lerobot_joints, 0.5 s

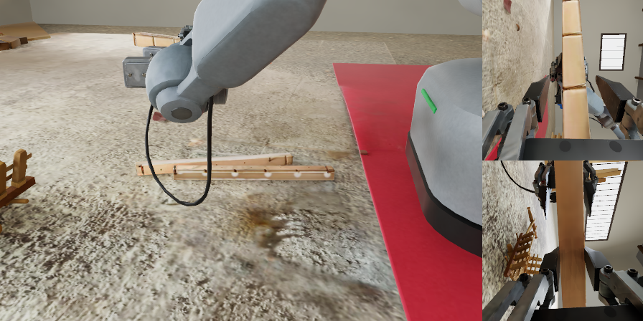R joints -19 50 -59 63 -51 28 48, 507 -17 303, 34 94 0, 0 0 100, 28. L joints 27 -48 45 -63 -116 36 50, 480 31 302, 27 -96 1, 0 1 100, 55. Camera 194 851 420, 21 -90 -37, -97 -23 0
{"right_j1.pos": -19.0, "right_j2.pos": 50.4, "right_j3.pos": -59.3, "right_j4.pos": 63.3, "right_j5.pos": -51.0, "right_j6.pos": 27.7, "right_j7.pos": 48.5, "right_grip.pos": 28, "left_j1.pos": 27.3, "left_j2.pos": -48.0, "left_j3.pos": 44.9, "left_j4.pos": -63.4, "left_j5.pos": -116.3, "left_j6.pos": 35.8, "left_j7.pos": 50.3, "left_grip.pos": 54}

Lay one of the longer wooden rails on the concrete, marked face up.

{"right_j1.pos": -19.2, "right_j2.pos": 50.3, "right_j3.pos": -59.3, "right_j4.pos": 63.4, "right_j5.pos": -51.1, "right_j6.pos": 27.6, "right_j7.pos": 48.5, "right_grip.pos": 0, "left_j1.pos": 26.6, "left_j2.pos": -47.6, "left_j3.pos": 47.6, "left_j4.pos": -66.3, "left_j5.pos": -118.2, "left_j6.pos": 33.3, "left_j7.pos": 48.6, "left_grip.pos": 0}
